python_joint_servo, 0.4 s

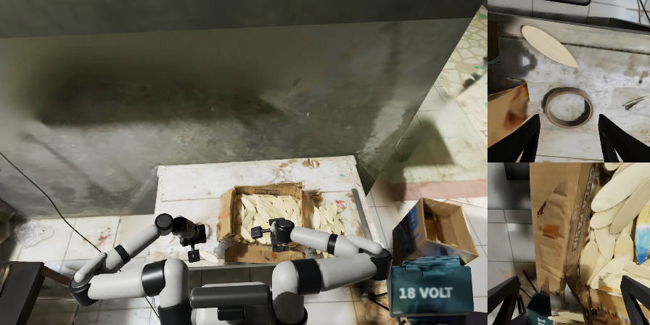R joints -53 72 -75 -142 -6 59 -57, 293 -172 145, -3 1 -100, 100 0 -3, 89. L joints -26 79 -39 -140 -39 -35 -74, 307 167 144, 4 -1 -100, -12 99 -2, 51. Camera -128 -41 1332, 57 -1 -82, -4 -100 -2
right.servo_j([-0.933, 1.261, -1.316, -2.478, -0.108, 1.028, -1.001])
right.gripper.move(0.089)
left.servo_j([-0.456, 1.387, -0.675, -2.444, -0.684, -0.611, -1.284])
left.gripper.move(0.051)

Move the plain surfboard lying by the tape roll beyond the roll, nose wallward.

right.servo_j([-0.932, 1.258, -1.321, -2.484, -0.108, 1.038, -0.997])
left.servo_j([-0.478, 1.385, -0.841, -2.489, -0.768, -0.324, -1.291])
left.gripper.move(0.052)
